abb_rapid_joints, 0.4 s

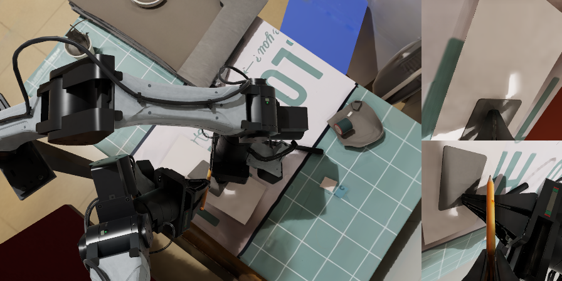R joints 68 110 75 -39 45 -63, 262 14 90, 73 -9 -68, 59 59 56, 7. L joints -34 140 113 -76 28 11, 303 8 17, -42 -28 -86, -56 -66 49, 0. Camera 253 -23 822, 9 13 -99, 81 -59 0
T_ROB_R: MoveAbsJ [67.7,110.1,75.0,-38.9,45.3,-62.8], vmax, fine, tool0;
T_ROB_R: g_MoveTo 6.5;
T_ROB_L: MoveAbsJ [-34.0,139.7,112.8,-75.6,28.0,11.3], vmax, fine, tool0;
T_ROB_L: g_MoveTo 0.0;

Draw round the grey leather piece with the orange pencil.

T_ROB_R: MoveAbsJ [69.7,101.1,68.9,-41.5,45.0,-63.4], vmax, fine, tool0;
T_ROB_R: g_MoveTo 0.0;
T_ROB_L: MoveAbsJ [-33.9,138.4,112.3,-75.6,29.4,11.1], vmax, fine, tool0;
